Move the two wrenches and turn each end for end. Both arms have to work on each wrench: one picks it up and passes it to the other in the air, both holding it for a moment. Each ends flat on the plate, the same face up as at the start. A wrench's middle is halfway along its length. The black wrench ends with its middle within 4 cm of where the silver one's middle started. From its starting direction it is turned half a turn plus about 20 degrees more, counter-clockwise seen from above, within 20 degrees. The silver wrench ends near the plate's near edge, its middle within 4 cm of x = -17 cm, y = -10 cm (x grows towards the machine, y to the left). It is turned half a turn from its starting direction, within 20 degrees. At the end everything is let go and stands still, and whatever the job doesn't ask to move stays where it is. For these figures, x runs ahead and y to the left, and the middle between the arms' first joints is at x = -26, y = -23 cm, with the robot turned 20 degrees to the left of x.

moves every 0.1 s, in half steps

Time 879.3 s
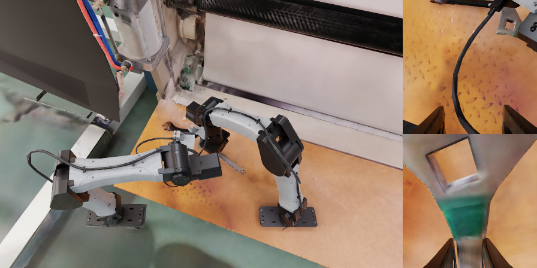C562 R514715341514598485568502573023 L486684320494586551600506500047

R458474484504606499490 L600554470517470493500
R458476486504608497490 L598560470517472494500
R463476489504592499490 L592572481515476495500
R468476492504576499490 L587582488514480497500
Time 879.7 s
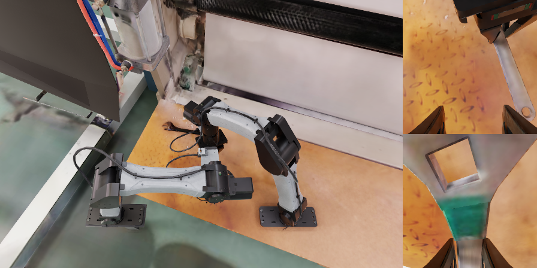C562 R509715339508597479594500534023 L504695315490583554599505510047

R477478497506550501490 L555574507512486498500
R480478500507530503490 L530558518510490498500
R484478503509514502490 L506530517508494498500
R486478503509508504490 L494516511509496502500
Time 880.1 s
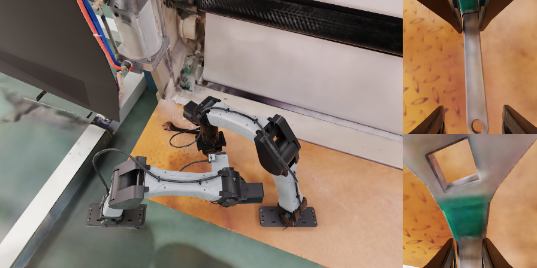C562 R508715338506597477598499519023 L512703315492583555599500514047

R487478505509504504490 L486514509507496507500
R487478505509504504490 L481514508506496509500
R489478504507502505490 L479514506506498511500
R491478506507500505490 L479514506506498511500
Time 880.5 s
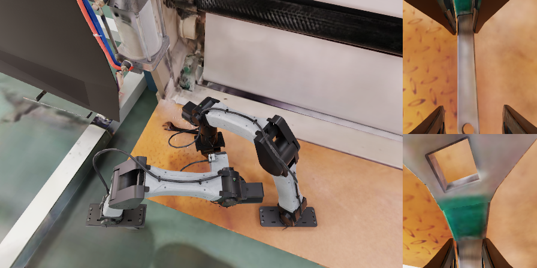C562 R507714338505598478599499517023 L512704315492582556599500514047

R495480507505500503490 L481512506506498509500
R499484504 L486508503504498507500
R502486502 L490502502
R504490499 L494500499
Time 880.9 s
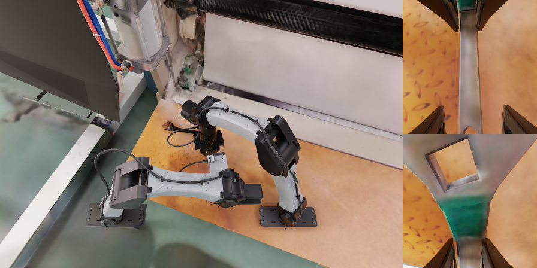C562 R506713339503598480599500517023 L510705316489581558599502516047

R506492499 L496498499
R506496499
R504500499
hold
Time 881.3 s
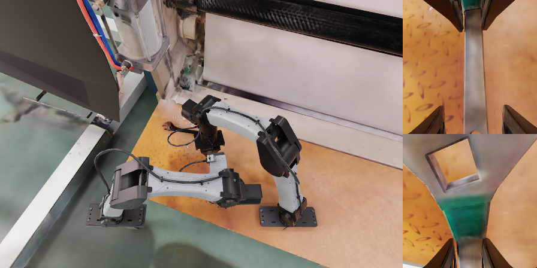C562 R506712339504598480599500517023 L509705316488581558599503516047

hold
hold
L504512509498502498495
L506526519498502498495
L506540531
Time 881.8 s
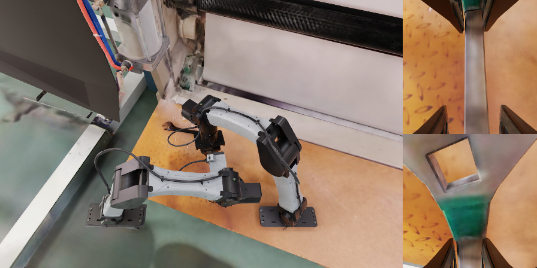C562 R506712339504598480599500517023 L509706318488581558599503516043

L508550537
L510544529
L512534520
L514518509499506496500
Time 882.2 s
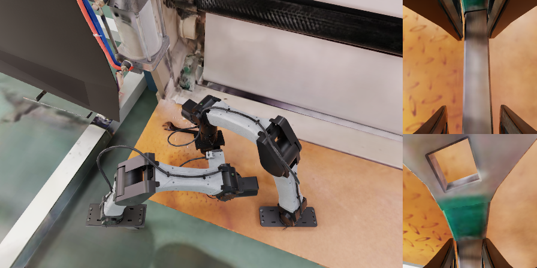C562 R506712339504598480599500517023 L509712322487581557598504517043

L513510505499506496500
L509508504
L505508503
L503506504
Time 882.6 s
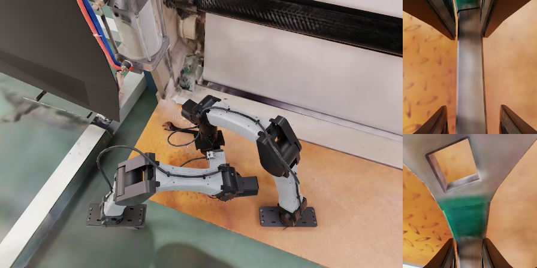C562 R506712339504598480599500517023 L510713322488581558599503516043

L503506504
L505504503
L504502501
hold
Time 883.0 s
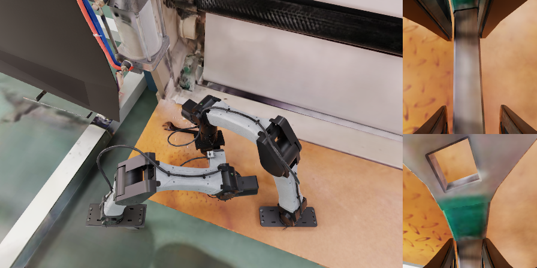C562 R506712339504598480599500517023 L510713323489581558599503515043

hold
hold
hold
L498500498500498500460
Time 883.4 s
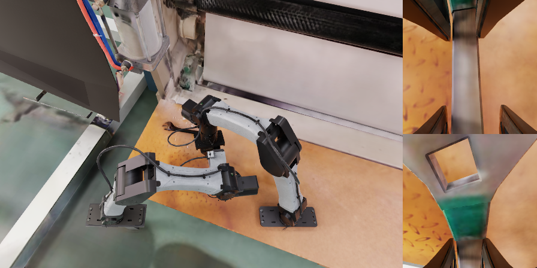C562 R507712339504598480599499517023 L510713323489581558599503514033

L498500498500498500460
L502500500500498500477
R496502499 L502500500500500498477
R496502499 L502500500500500498477
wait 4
R498502500500500502525
R498502500500500502525
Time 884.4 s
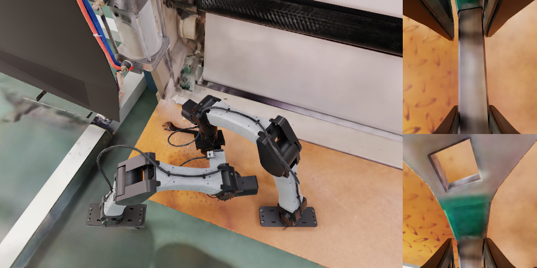C562 R507712339504598481599499517036 L510714322489582557599503515024

R498502500500500502520
L499492504
R506500499 L497490507507500503490
R505500497 L497490507507500503490
R510478500 L497488507507500503490
R513456502 L497490507507500503490
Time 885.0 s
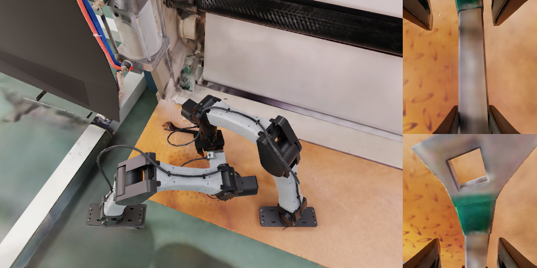C562 R506711339503598481599500517047 L510715322489583555599503515024

R542428496 L488486500507512503490
R567404488504498499500 L480482492504524501490
R565424489 L480482492502522500490
R549458490 L497474495503516493490
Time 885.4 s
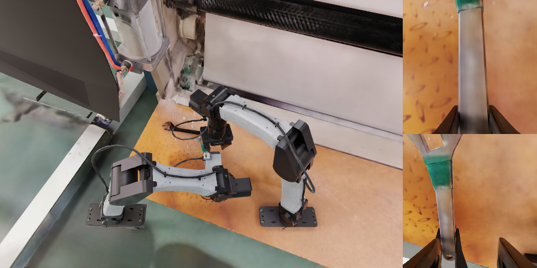C562 R512698339499599485599504516047 L505716322488582557599508509024

R529498490494496491500 L518470496502510487490
R519518494492496489500 L516478497502508489490
R516520497494498491500 L512480498502506491490
R514518497494498491500 L510480498502504491490
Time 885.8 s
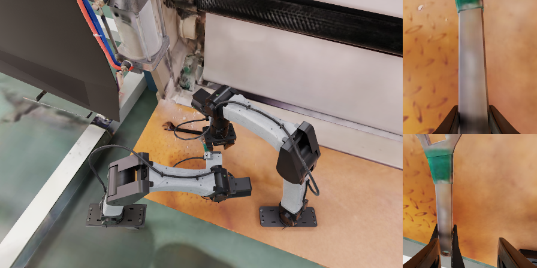C562 R513697337500599484598503518047 L506714321491582557600506506024

R510516500494500491500 L508482498502504491490
R507512503497500495500 L504488499
R503508504 L502496502
hold
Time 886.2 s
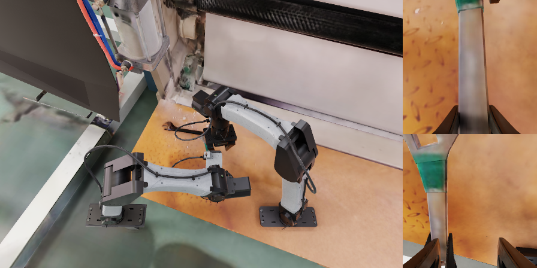C562 R515699337503598482598500518047 L507712321495582558600503504024

hold
hold
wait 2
L491500484498508502490
L481498467498518502490
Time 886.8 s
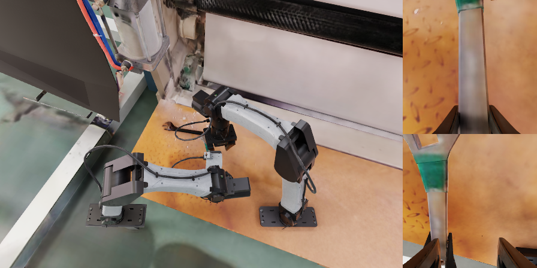C562 R515699337503598482598500518047 L506713320495581558600504503024

L461494459498540502490
L453486460498558498490
R505478497 L450486475497570495490
R515458495 L460490482494576493490
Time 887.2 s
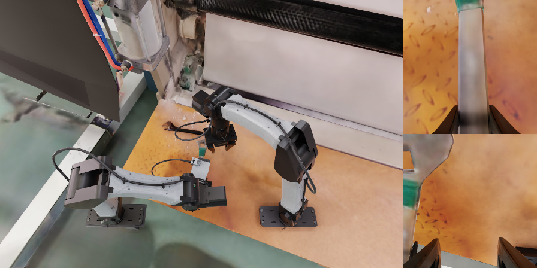C562 R515698337503598481598500518047 L493712315508581558597508476024

R540438474504498501500 L470498484491582494490
R562426453509496504500 L476504482489586494490
R582424430522492508500 L476504484489588494490
R592430420531488510500 L478504482490590492490
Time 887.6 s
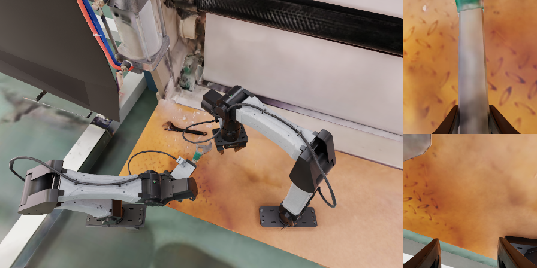C562 R524689331501599487598501519047 L480713315525583549581509443024

R590444421542484514500 L482502481490594490490
R581456426548480517500 L483502479489598488490
R559472447544482514500 L483504477487600486490
R539480470537488513500 L482506473489606484490
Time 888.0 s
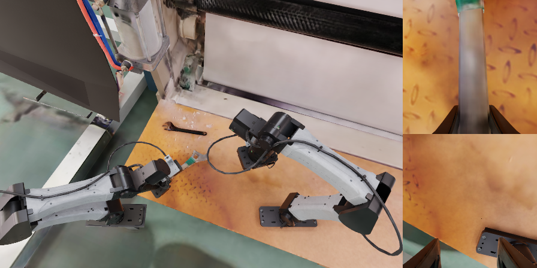C562 R538681317494599508596504529047 L467717317537586535558508419024

R513492493524494507500 L489516467489596484490
R501502504513498503500 L499526464490588482490
R494502509509500502500 L525528462491570477490
R491502508507500503500 L546524466492554471490
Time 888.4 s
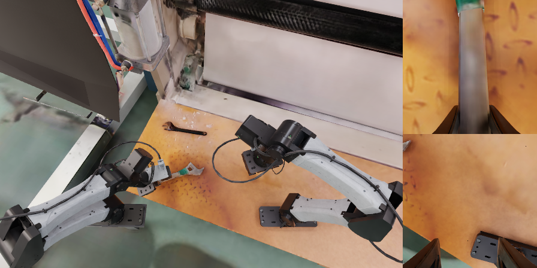C562 R540680316492599514595503531047 L458724316540589520534506406024

R493502506 L559502478495538466490
R493502506 L553492479492528471490
R495502505 L547486478491520473490
R496500503 L543484479489518476490
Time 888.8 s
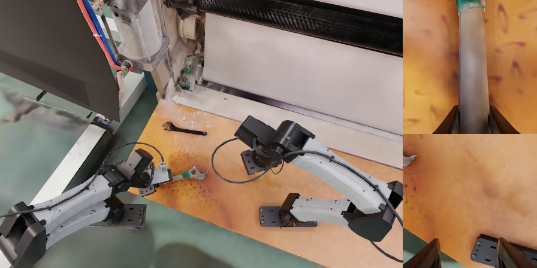C562 R539681317492599515595503531047 L460726316544588518526507404024

L543484479489516476490
L541482481489514476490
L541482480489514476490
L537482482491512477490
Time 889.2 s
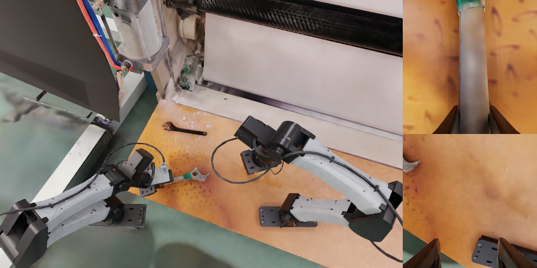C562 R539680317491598516595503531047 L461727315546588515524505403024

L531482483492510479490
L528484488492508481490
L522486489495506485490
L517488493496504489490
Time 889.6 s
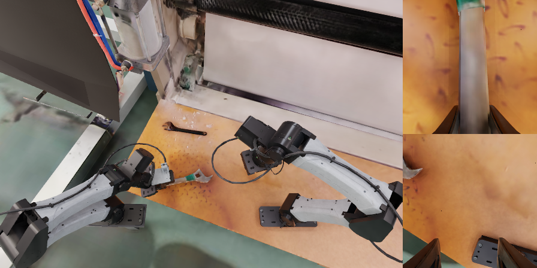C562 R539680317491598516595503531047 L464725314551585512521501402024

L509492494496502493490
L505496497
hold
hold
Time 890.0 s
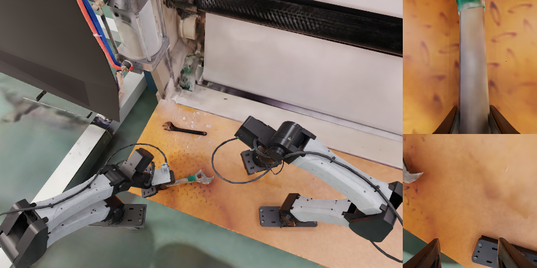C562 R539680317491598516595503531047 L465725313554584510520499402024

hold
hold
L498512502
L498524502
L498532500
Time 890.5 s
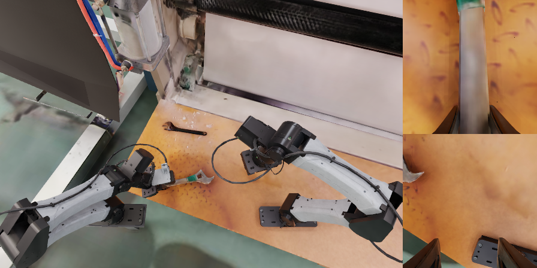C562 R539680317491598516595503531047 L465726313554584510520499402024

L498532500
L501524504
L504514507
L501510506
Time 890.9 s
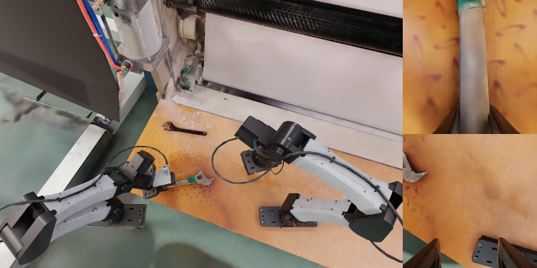C562 R539680317491598516595503531047 L466729313555583510520499402024

L496510501
L493510497
L493510495
L493510495
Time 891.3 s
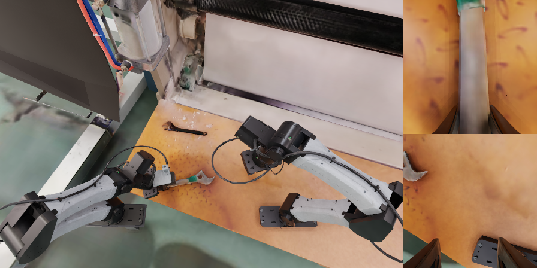C562 R539680317491598516595503531047 L466729314555583511520500402024

L493510495
L493510495
L493510495
L493510495
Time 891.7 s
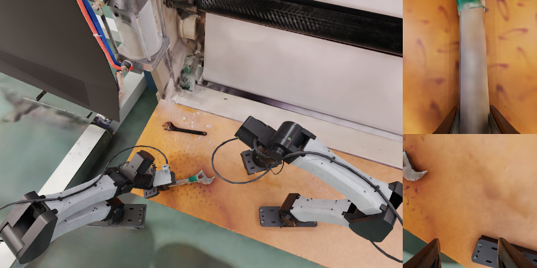C562 R539680317491598516595503531047 L466729314556582511520500402024

L493510495
L495500497
L498494498500498502490
L498494498500498502514
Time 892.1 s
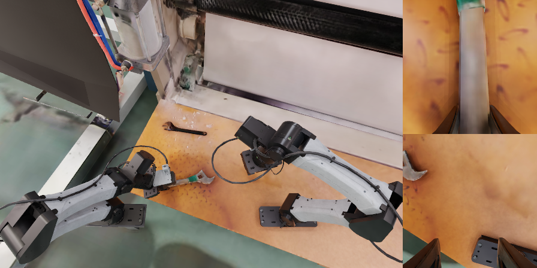C562 R539680317491598516595503531047 L466729314556582511520500402024

L496498499498498502510
L496498501500500502508
L496498499
hold
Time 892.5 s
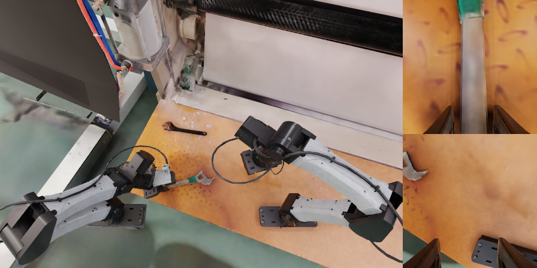C562 R539680317491598516595503531047 L466729314556582512521500402033

L496500499
L496500499
L496486499499500504514
L498470498501500504514
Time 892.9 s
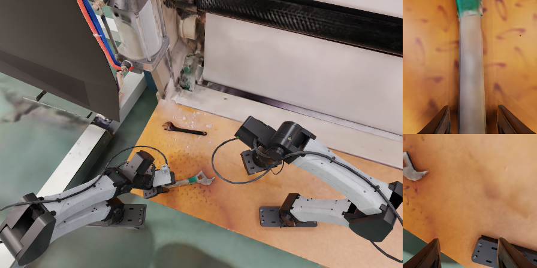C562 R539680317491598516595503531047 L466728313556582511521499402042

L508444519501500504515
L513432536501500504508
L528438568499506516505
L536454589496512529500
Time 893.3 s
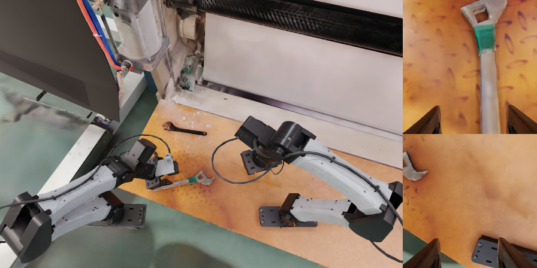C562 R539680317491598516595503531047 L471717321555583511519501402054

L546474607496518540500
L546484615501522547500
L540494616502524551500
L536502615501528557500
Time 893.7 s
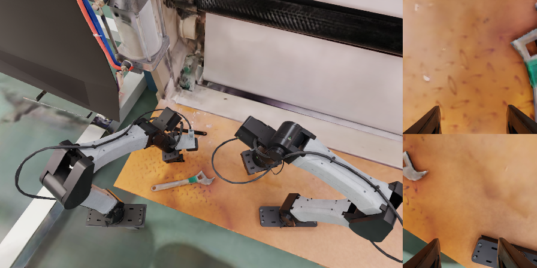C562 R539680317491598516595503531047 L483713343538592506510502401054

L530514610498528562500
L525522603497530566500
L521532596495532568500
L515538593492532571500
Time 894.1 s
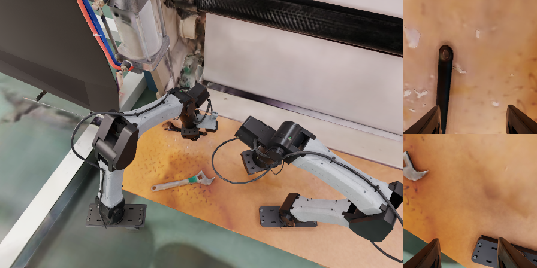C562 R539680317491598516595503531047 L495714366515599505496505400054

L498544562492526561500
L480548531490520551500
L460534492488514541500
L464518485489510529500
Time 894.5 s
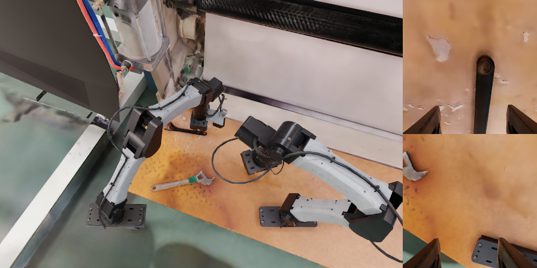C562 R539680317491598516595503531047 L497720374497600503487503401054

L472510483492506520500
L479510486495504515500
L483510489495504513500
L485512489496504511500
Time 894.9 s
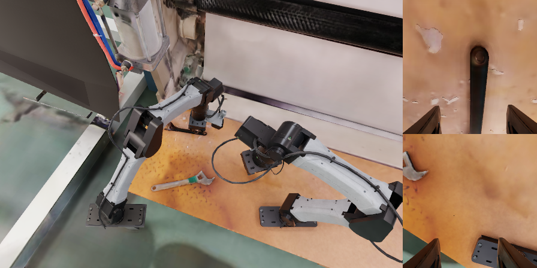C562 R539680317491598516595503531047 L495720373493600502486501401054

L488512490496504509500
L493510493497502507500
L493510495
L495508497
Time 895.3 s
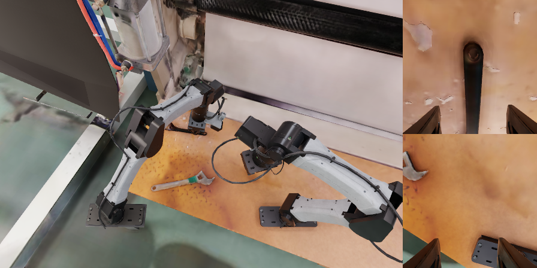C562 R539680317491598516595503531047 L494721373489599500485499401054

hold
hold
hold
L503512495
L508526490
